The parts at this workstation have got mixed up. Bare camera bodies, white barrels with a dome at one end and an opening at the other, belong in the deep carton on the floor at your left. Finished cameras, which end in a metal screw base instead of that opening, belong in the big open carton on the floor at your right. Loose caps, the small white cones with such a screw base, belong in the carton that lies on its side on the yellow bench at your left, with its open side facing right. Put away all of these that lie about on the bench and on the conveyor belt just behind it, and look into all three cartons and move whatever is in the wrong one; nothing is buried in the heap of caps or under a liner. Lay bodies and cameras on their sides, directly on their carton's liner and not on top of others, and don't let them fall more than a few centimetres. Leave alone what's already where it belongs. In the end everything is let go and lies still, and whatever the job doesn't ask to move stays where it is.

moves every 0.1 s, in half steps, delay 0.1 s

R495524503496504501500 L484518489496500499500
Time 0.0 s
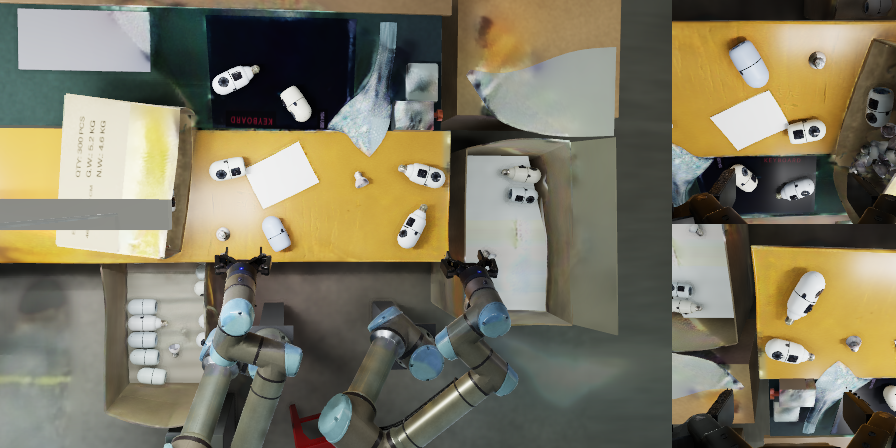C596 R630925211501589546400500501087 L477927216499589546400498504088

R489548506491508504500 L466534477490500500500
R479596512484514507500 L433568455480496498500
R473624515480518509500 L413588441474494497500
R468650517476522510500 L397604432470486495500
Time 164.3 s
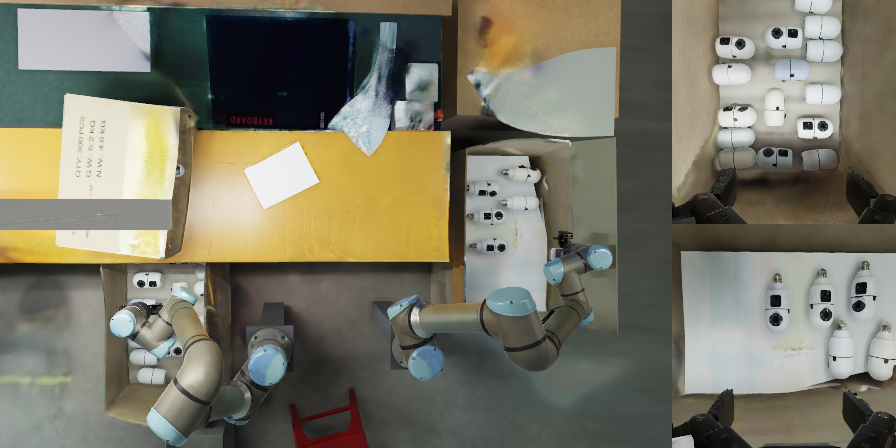C596 R747999198500600499502501600087 L384999157500600500400500502087

R494460475
R498482489
hold
hold
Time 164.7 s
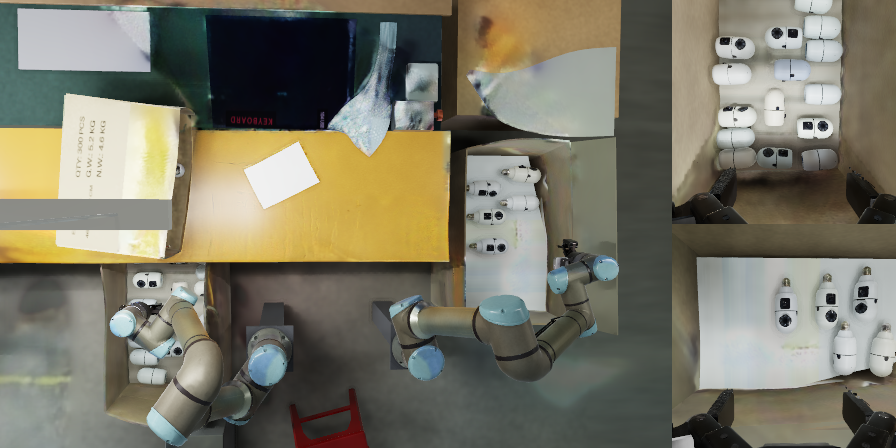C596 R746999193500600499502501600087 L384999157500600500400500502087

hold
hold
hold
hold
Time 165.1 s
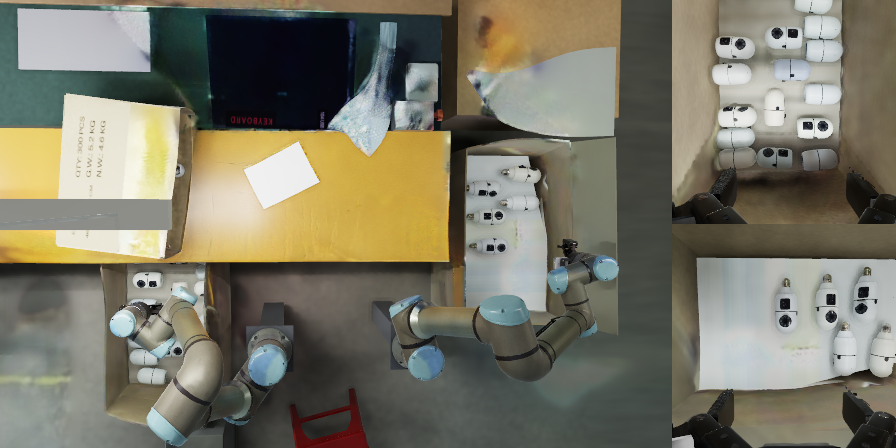C596 R746999193500600499502501600087 L384999157500600500400500502087

hold
hold
hold
hold
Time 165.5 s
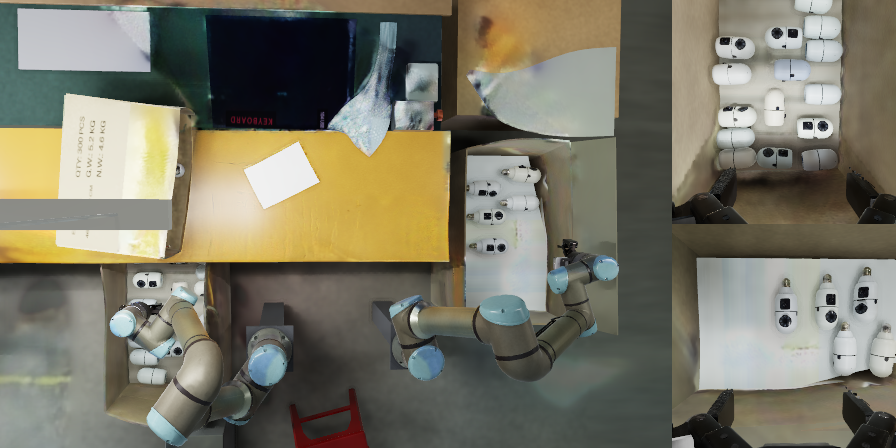C596 R746999193500600499502501600087 L384999157500600500400500502087

hold
hold
hold
hold
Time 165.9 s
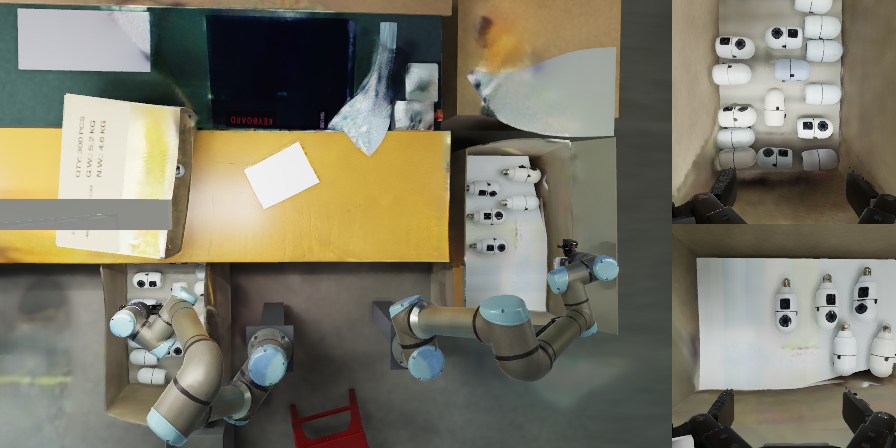C596 R746999193500600499502501600087 L384999157500600500400500502087

done
